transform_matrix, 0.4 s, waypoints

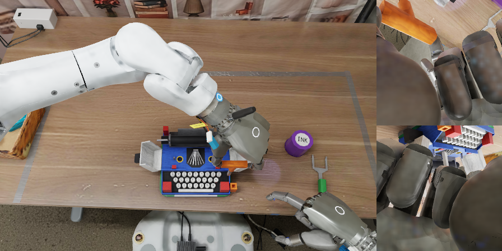R 264 -191 119, 8 61 -79, -96 -17 -23, 78, tips -75 -120 231, -71 -213 232, -30 -138 134, -6 -138 134, 8 -149 123. L 382 -84 184, 13 10 -99, 0 -99 -10, 57, tips -72 133 223, -73 204 224, -35 150 122, -17 156 123, 5 158 114. Camera 182 13 778, 44 1 -90, 1 -100 -1
right matrix: 0.274 -0.959 0.078 0.264 -0.771 -0.170 0.614 -0.191 -0.575 -0.228 -0.785 0.119; gripper: 0.078; thumb: -0.075 -0.120 0.231; index: -0.071 -0.213 0.232; middle: -0.030 -0.138 0.134; ring: -0.006 -0.138 0.134; little: 0.008 -0.149 0.123
left matrix: 0.991 0.004 0.134 0.382 -0.010 -0.995 0.100 -0.084 0.134 -0.100 -0.986 0.184; gripper: 0.057; thumb: -0.072 0.133 0.223; index: -0.073 0.204 0.224; middle: -0.035 0.150 0.122; ring: -0.017 0.156 0.123; little: 0.005 0.158 0.114

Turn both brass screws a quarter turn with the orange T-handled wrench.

right matrix: 0.275 -0.958 0.079 0.264 -0.771 -0.171 0.614 -0.191 -0.575 -0.229 -0.785 0.118; gripper: 0.080
left matrix: 0.992 -0.001 0.127 0.368 -0.014 -0.995 0.099 -0.093 0.126 -0.099 -0.987 0.176; gripper: 0.043; thumb: -0.072 0.132 0.223
